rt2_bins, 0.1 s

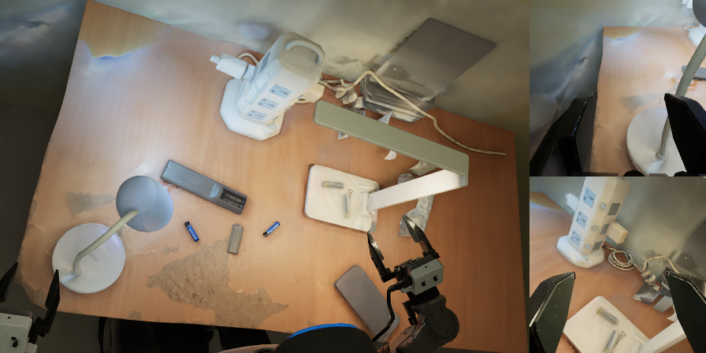R 212 -276 241, 94 30 -17, 35 -85 40, 64. L 179 278 153, 94 -25 -23, -25 -97 1, 49. Camera 156 211 867, 21 -38 -90, -8 -93 37

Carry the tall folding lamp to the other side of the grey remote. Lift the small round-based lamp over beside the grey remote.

0 136 125 135 103 119 121 83 123 121 118 129 122 133 118
